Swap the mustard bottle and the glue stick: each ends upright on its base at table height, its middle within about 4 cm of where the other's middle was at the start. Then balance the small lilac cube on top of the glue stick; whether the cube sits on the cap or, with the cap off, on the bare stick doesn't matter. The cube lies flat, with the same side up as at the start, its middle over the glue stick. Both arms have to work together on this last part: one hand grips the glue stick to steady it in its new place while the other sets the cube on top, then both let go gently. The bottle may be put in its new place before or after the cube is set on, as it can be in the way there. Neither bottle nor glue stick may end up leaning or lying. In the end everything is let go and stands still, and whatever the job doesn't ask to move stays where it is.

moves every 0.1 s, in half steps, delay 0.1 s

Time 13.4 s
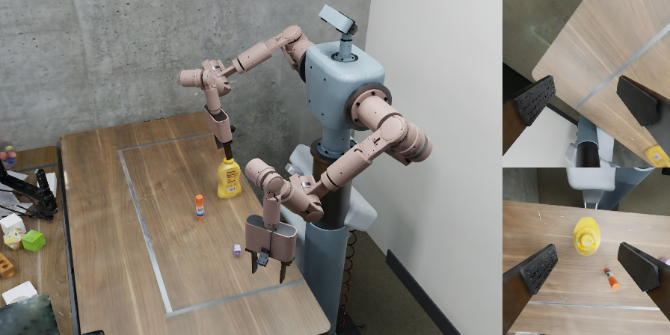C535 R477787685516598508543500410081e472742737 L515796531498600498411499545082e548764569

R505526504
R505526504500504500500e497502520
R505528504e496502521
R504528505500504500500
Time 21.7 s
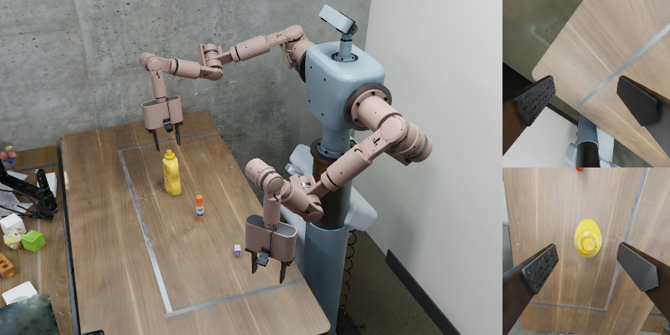C535 R420787696509599486414500450079e464728748 L515796531498600498411499545082e548764569

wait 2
L497500500500502500500e500500500
L490502500500510500500e500500497
L481506502500522503500e502502493
L468508501499532506500e504504489
L461512504499542506500e504502485
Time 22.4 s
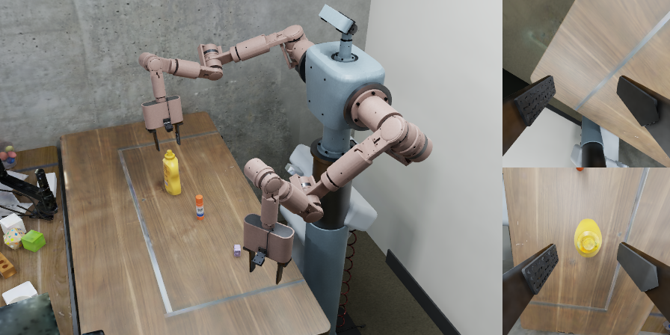C535 R420787696509599486413500450079e464728748 L511797531495600498418497557082e549764568

L456514508501550504500e504502482
L450518513502558506500e506502478
L444522519503564508500e508504477
L446524528504568509500e508504474
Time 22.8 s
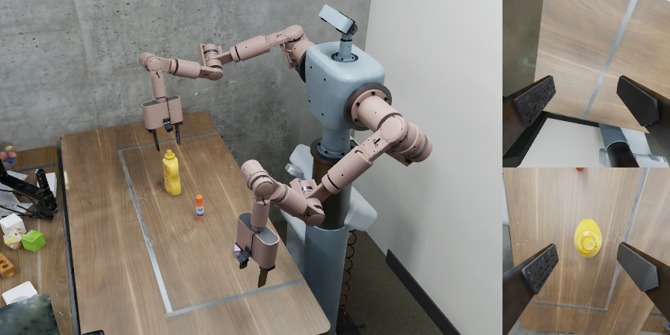C535 R420787696509599486413500450079e464728748 L498801535489599504455492589082e550764563

L447528540504572509500e510504473
L450532547507576510500e511504472
L456536555510578510500e512504469
L464536565512576513500e513504468
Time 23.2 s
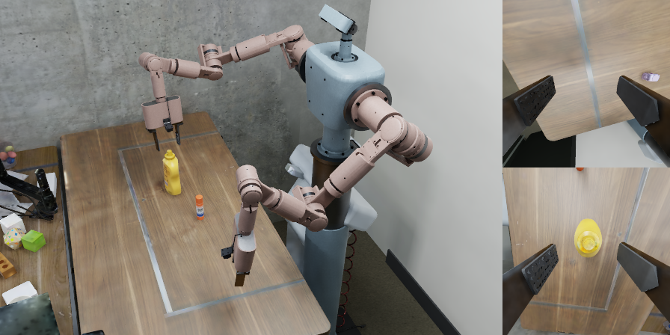C535 R420787696509599486413500450079e464728748 L489806544487598514504486599082e552765558

L472538573515576514500e514504469
L482538576518574514500e513502468
L492536579521572514500e513502468
L500532580523566518500e514502469
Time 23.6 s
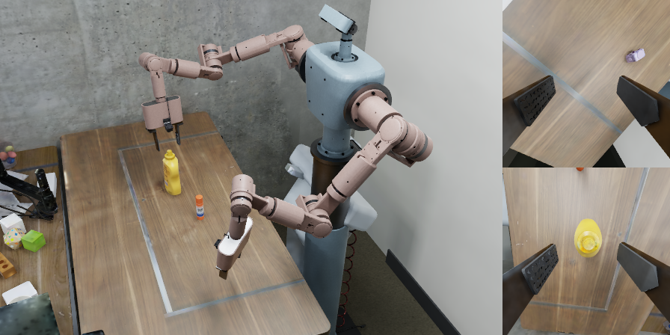C535 R420787696509599486413500450079e464728748 L485814561489593534558478579082e554765552

L506528581526562518500e514502469
L513526578526556518500e514500469
L516522571527548520500e516500471
L518516567528544521500e516500471
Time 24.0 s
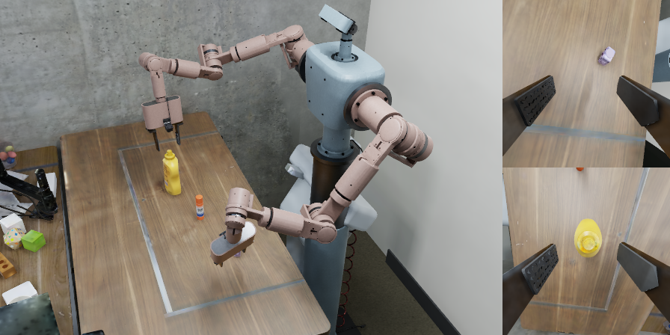C535 R420787696509599486413500450079e464728748 L486819577494584555588479542082e557766546

L518512561527538520500e512498473
L518508554526530518500e511496474
L516504545525524516500e512496476
L513502538523520518500e510496477
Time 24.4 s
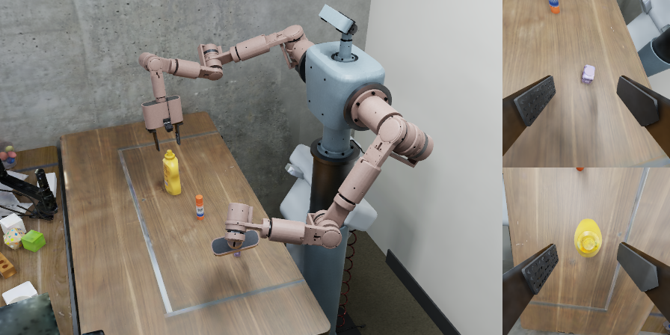C535 R420787696509599486413500450079e464728748 L490820589498571571598487515082e560766541

L508500531522514516500e508498481
L507502522518510514500e508498484
L505500516514508512500e508498487
L504500512512506509500e504498489
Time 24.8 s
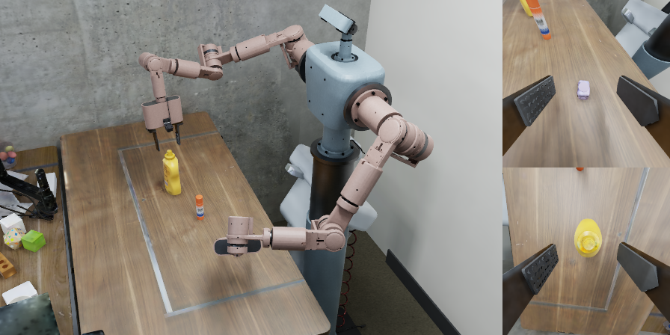C535 R420787696509599486413500450079e464728748 L491820595498560580600497505082e562765537

L502500509508504507500e504498492
L501500504e504500495
Le503500498
hold
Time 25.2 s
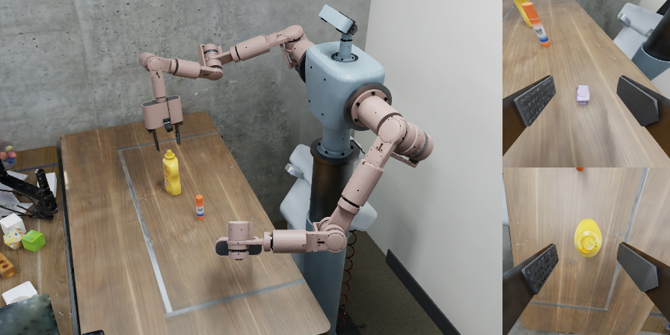C535 R420787696509599486413500450079e464729748 L491820596498558582600500503082e562765536

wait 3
R504504492497498500500e503508500
R516520468490498497500e508526497
R533540438482496496500e518552491
R551560414472496493500e530580487
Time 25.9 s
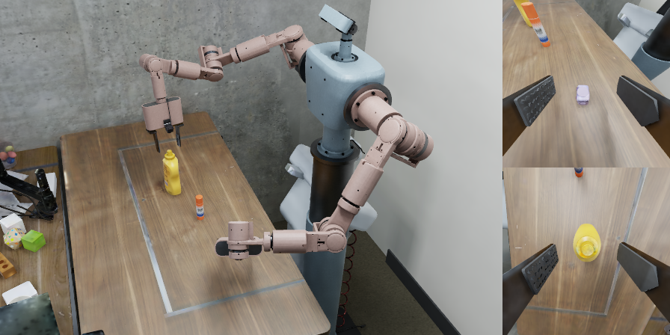C535 R422790691510597480414498449079e466734748 L491820596498558582600500503082e562765536

R568570397464498489500e544600485
R582570389460502487500e559612486
R589564388456508485500e575620486
R589558396452514483500e593626490
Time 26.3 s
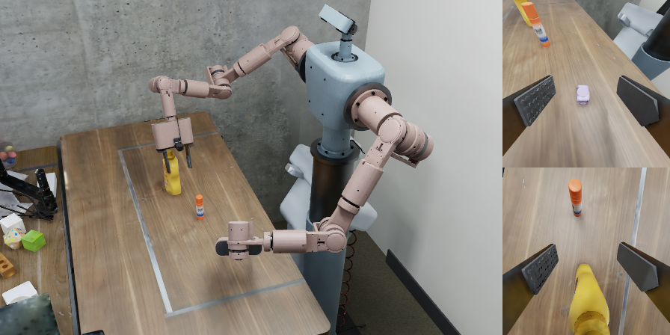C535 R437802668516587453413490452079e477754746 L491820596498558582600500503082e562765536

R582548413453522480500e608622494
R572540439454530479500e622614499
R555534464458536481500e631604504
R543534490464538482500e636588508
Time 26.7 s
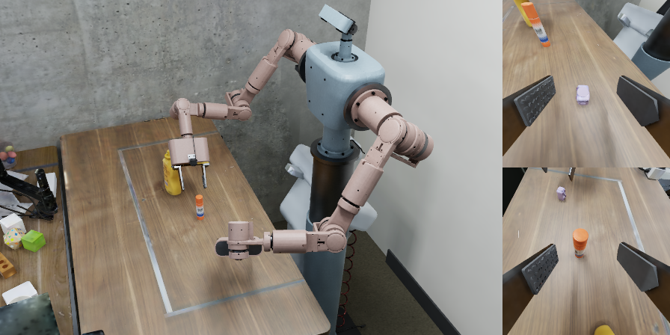C535 R450810654513564424404488474079e499776745 L491820596498558582600500503082e562765536

R531534514470540483500e633572510
R522534533476540485500e628556511
R516532545483538488500e614542512
R512528546489532488500e596528511
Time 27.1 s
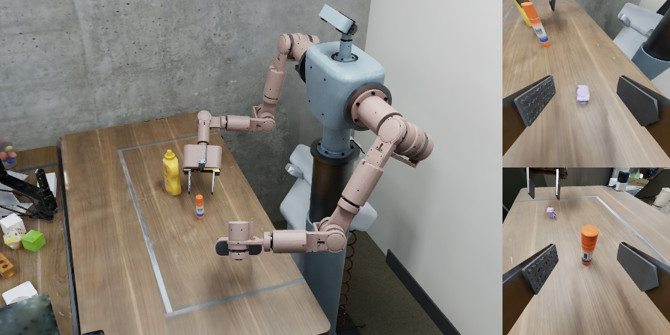C535 R454815659495549413400495503079e523789747 L491820596498558582600500503082e562765536

R510524540491524492500e570516507
R508516527496514495500e544510505
R506508511e518504501
hold
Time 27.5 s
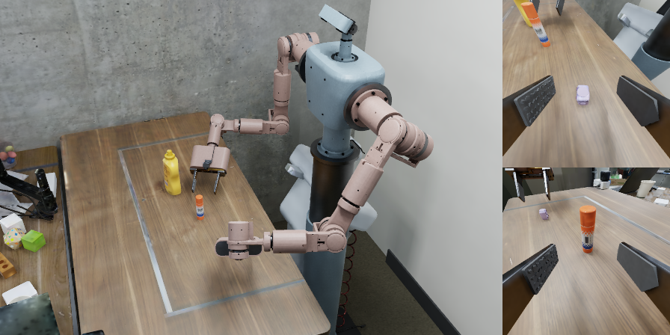C535 R456818664487546412401500514079e534792748 L491820596498558582600500503082e562765536

hold
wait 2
R497506490500500500495 L498506504501498502495
R496510478500500500495 L498512507501498502495
R495512474 L497516510502498499489
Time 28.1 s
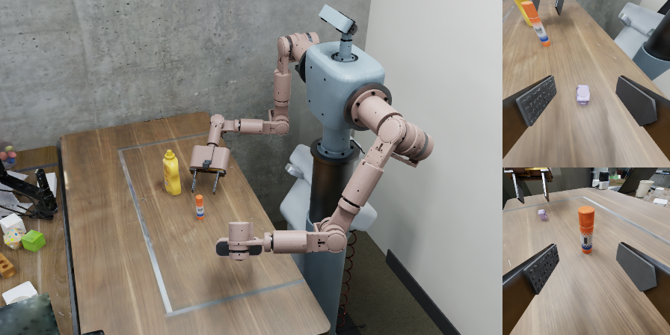C535 R455819663486546412401500515076e534792747 L491821597497557582600500504078e563765537

R497510480 L498512507500498500490
R496508478500500500495 L496512505500498500489
R495510476500500500495 L496516508500498500489
R495510474498500501491 L496518508500498500490
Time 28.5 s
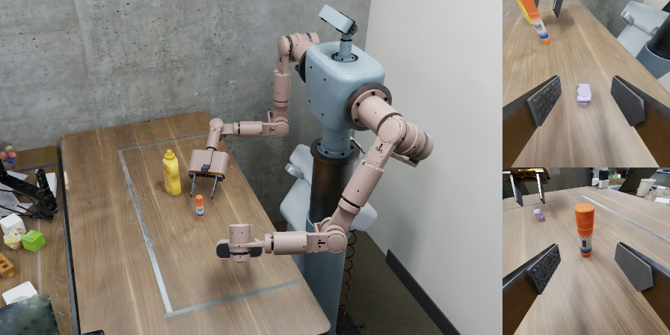C535 R454821658486546412401500515072e533791744 L490824597495557582600500506061e563766538

R495512474500500500493 L496516508500498500494
R495512474 L496516508
R495510474500500500489 L498516507500500500489
R497512472498500501495 L500516503500500500495
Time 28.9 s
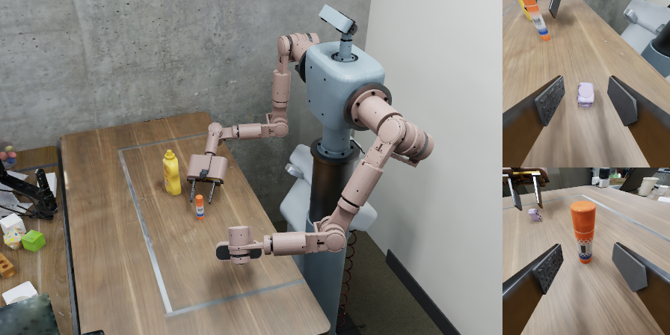C535 R453824653486546412401500515060e532790740 L490827599495557582600500506050e562767539

R495512474500500500490 L498516501500500500493
R496510475500500500495 L498516501500500500495
R497504482500500500495 L498510501
R499506486500500500491 L500508500
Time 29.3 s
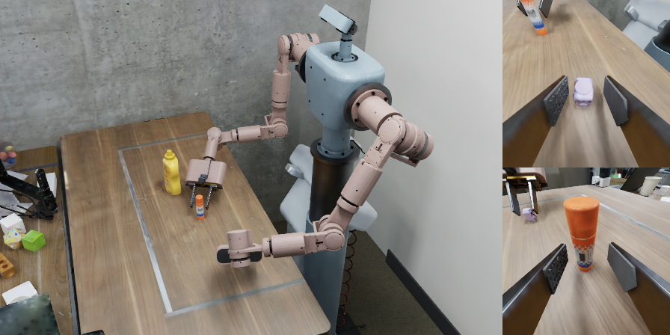C535 R452826648486546412401500516050e531790737 L490831599495557582600500506045e562767540

R496508485500500500492 L500508500
R498508484 L500510500
R499504488 L500508500
R498502494500500500495e494500509 L497502500500500500495
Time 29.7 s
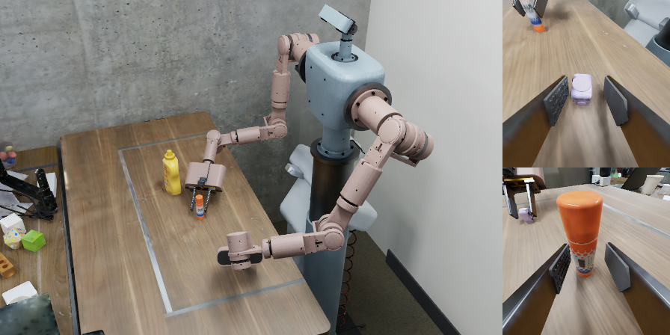C535 R452827646486546412401500516045e531789736 L491833600495557582600499506045e561767541

R499500498500500500495e496502511 L497500500500500500495
R500500500500498500489 L500500500500500500489
R500500500500500500489 L500500500500500500489
R500500500500500500489 L500498500500500500489
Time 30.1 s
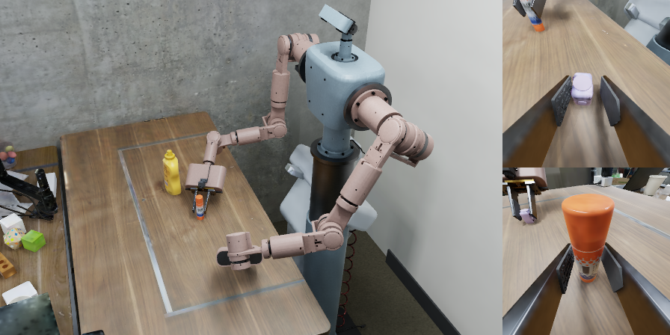C535 R452827644487545412401500515030e530789737 L491833599495557582600499506030e561767541

R500500500500500500489 L500500500500500500489
R500500500500500500489 L500500500500500500489
R500500500500500500489 L500500500500498500489
R500500500500500500495 L500500500500500500489
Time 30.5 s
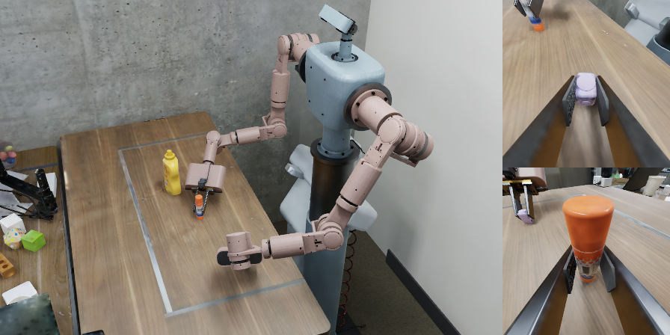C535 R452827644487545412401500515027e530789737 L490833600495557582600500506022e561767541

R500500500500500500495 L500500500500500500495
R500500500500500500495 L500500500500500500495
R500488500500500500505 L500488500500500500495
R500476500 L500476500500500500505
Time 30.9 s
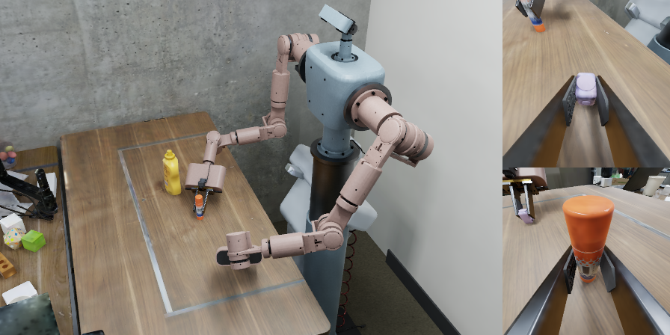C535 R452825644487545412401500515027e530789737 L490831600495557582600500506022e561767541

R500478500 L500478500
R500478500 L502478499
R500474500 L500472500
R500476500 L499476498
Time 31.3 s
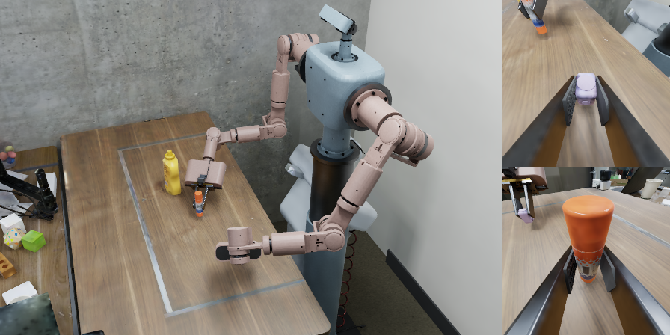C535 R452821644487545412401501515027e530789737 L489826600494557582600500507022e562767540

R500488500 L500490500
hold
hold
hold
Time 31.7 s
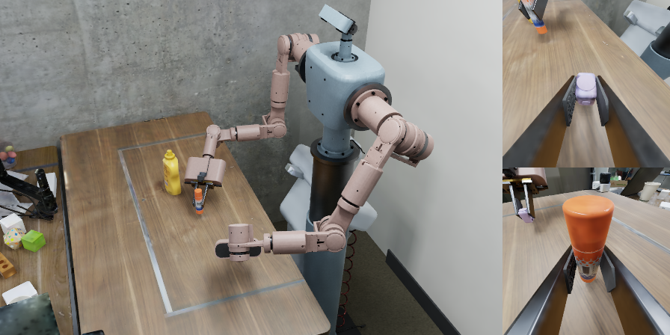C535 R452820644486545412401500515027e531790739 L489825600494557582600500506022e562767539

R514506525500496500500e506506515
R549522586500490497500e526518555
R592530649499480496500e549526596
R624526682502474499500e563524620
R624512669501472502500e562514616
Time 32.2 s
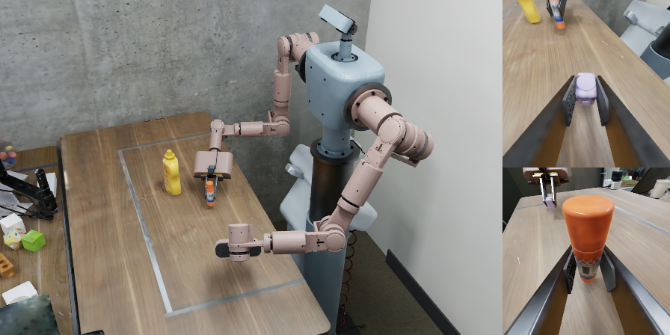C535 R468822669499544410400501502027e537792751 L489825600494557582600500506022e562767539

R594506615501478502500e543506580
R541502552503492500500e519500536
R510502513
hold
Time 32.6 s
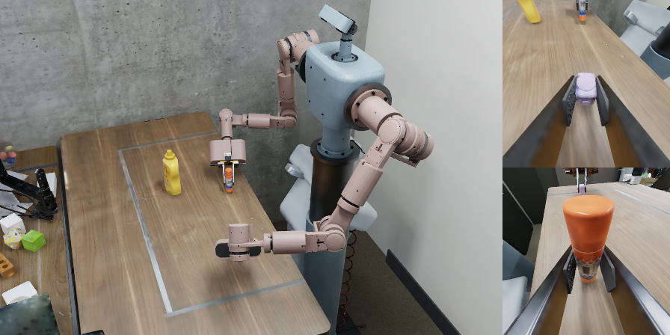C535 R480823685506546412400500493027e543794763 L489825600494557582600500506022e562767539

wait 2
R499502498
R500506500
R500508500
R500508500
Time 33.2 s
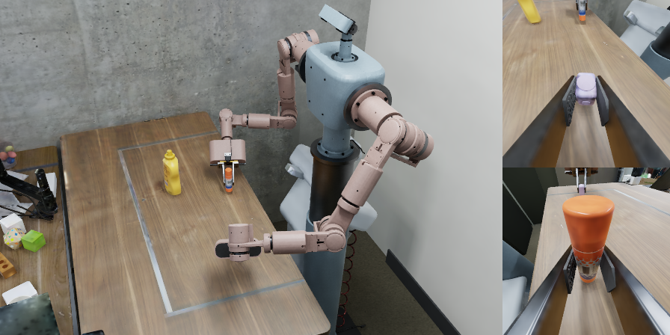C535 R479824685506546411400499493027e543794763 L489825600494557582600500506022e562767539

R500506500
R500506500
R500506500
R500506500
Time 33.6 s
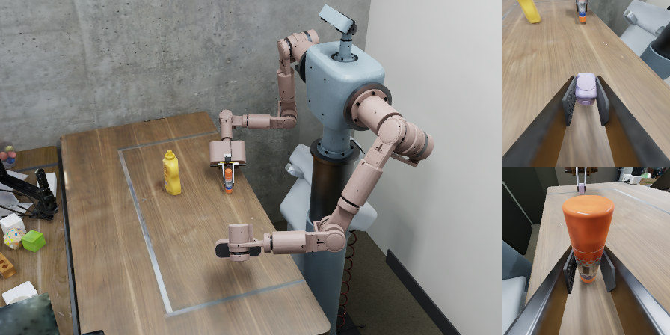C535 R479825685506546411400499493027e543794763 L489825600494557582600500506022e562767539

R500506500
R500506500
R500506500
R500506500
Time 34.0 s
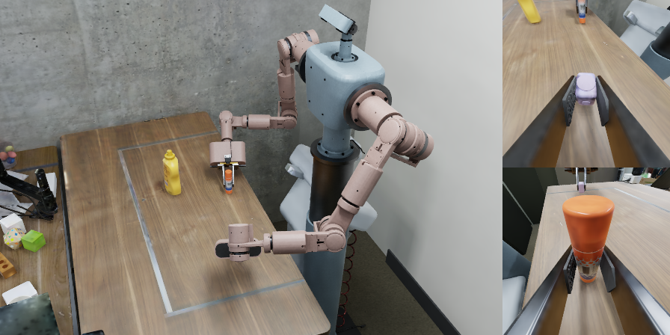C535 R479826685506546411400499493027e543794763 L489825600494557582600500506022e562767539

R500504500
R500504500
R502506499
R500506500
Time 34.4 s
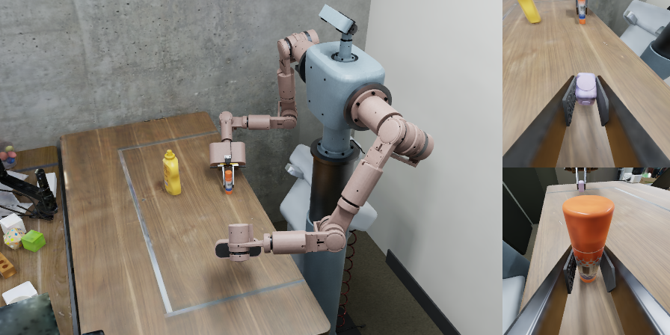C535 R479827685506546411400499493027e543794763 L489825600494557582600500506022e562767539

R500504500
hold
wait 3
L499500508e500502503
L489502536496498498500e492504513
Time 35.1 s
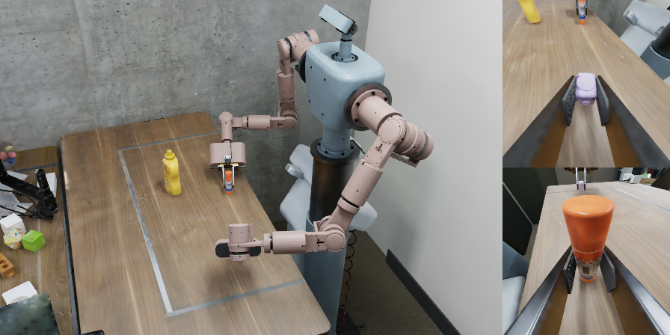C535 R479827684506545411400499493027e543794763 L489825600495557582600500506022e562767540

L480500573492498496500e482504529
L472494609492498496500e474504545
L469482638493498498500e468504557
L471466662493498500500e465502564
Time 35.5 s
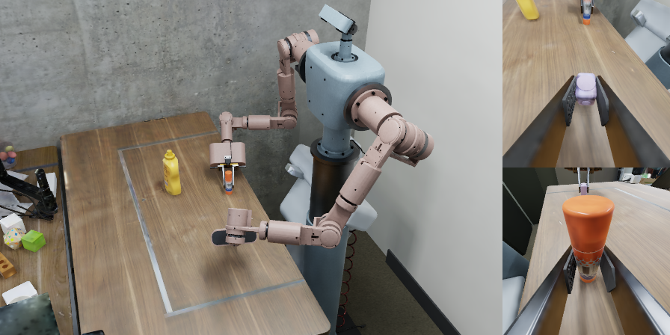C535 R479827684506545411400499493027e543794763 L484824619494562578599496511022e558768547

L475448676498496504500e468500567
L484434682503498508500e470498567
L497426672506498508500e472496563
L507424652509500506500e478496557
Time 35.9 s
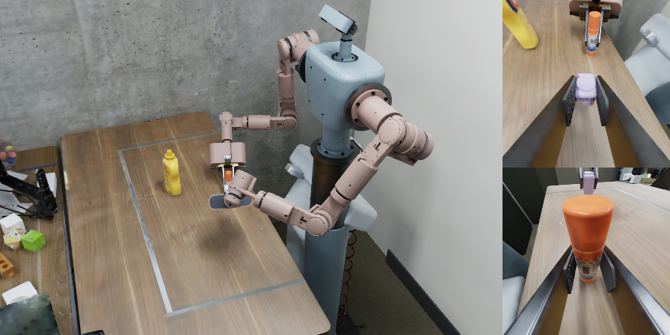C535 R479827684506545411400499493027e543794763 L480812655490562578599498515022e552767559

L512434619509500506500e484496545
L510456573506500505500e492498526
L507482530e497498510
L502496506
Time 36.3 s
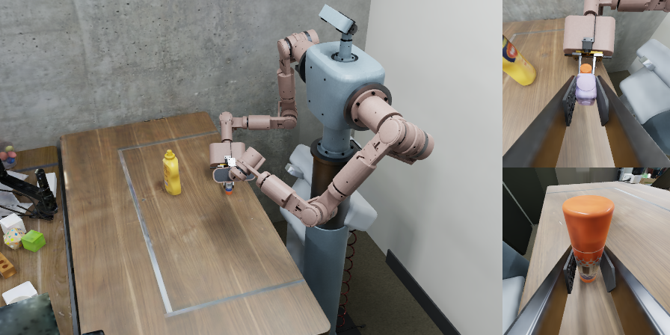C535 R479827684506545411400499493027e543794763 L482801672488557581599501514022e550767566

hold
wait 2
R500502500500500500508 L497502512500500500508
L495504524
L497502520
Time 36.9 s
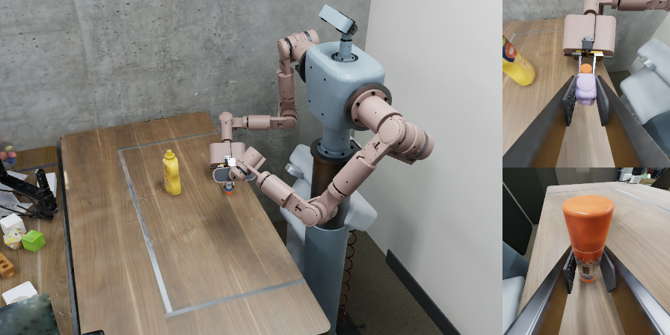C535 R479827684506545411400499493027e543794763 L481803673488558581599500515022e549767567

L498502521
L496504525
L496502531
L498502527
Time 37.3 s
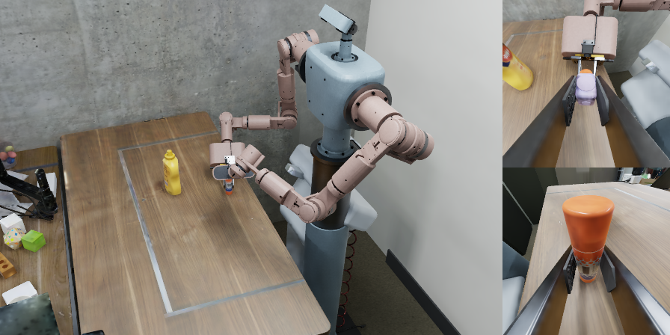C535 R479827684506545411400499493027e543794763 L481803678488557581599500515022e548766571

L498502527
L496502528
L496502531
L496502525
